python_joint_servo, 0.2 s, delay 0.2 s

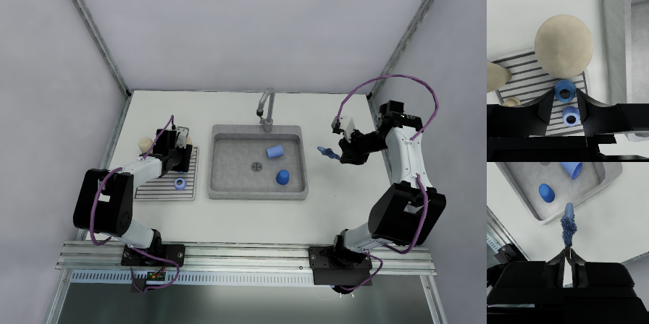R joints -15 86 77 -72 -34 -73, 285 -313 184, 27 51 -82, 87 -49 -1, 11. L joints -8 87 40 -4 1 2, 337 254 43, 62 -10 -78, -18 -98 -1, 47. Camera -169 15 931, 50 0 -86, 1 -100 1
right.servo_j([-0.265, 1.494, 1.342, -1.264, -0.598, -1.279])
right.gripper.move(0.011)
left.servo_j([-0.147, 1.511, 0.692, -0.072, 0.016, 0.032])
left.gripper.move(0.047)

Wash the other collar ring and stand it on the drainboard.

right.gripper.move(0.000)
left.servo_j([-0.150, 1.531, 0.702, -0.075, 0.014, 0.029])
left.gripper.move(0.002)
